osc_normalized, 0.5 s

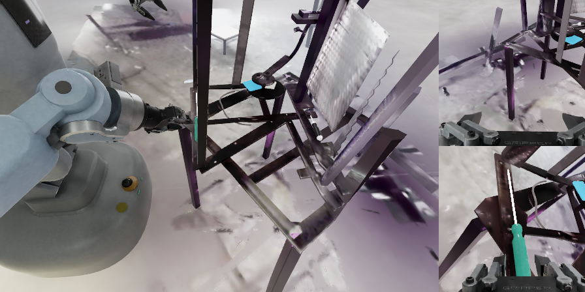R 399 -64 617, 47 55 -69, 86 -9 51, 38. L 301 455 722, 77 -29 -57, -36 -93 -2, 104. Camera 461 -521 1026, 5 67 -74, 100 -7 0

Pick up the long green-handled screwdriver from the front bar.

[0.056, 0.045, -0.061, -0.141, 0.015, 0.109, 0.28, 0.000, 0.000, 0.000, 0.000, 0.000, 0.000, -1.00]
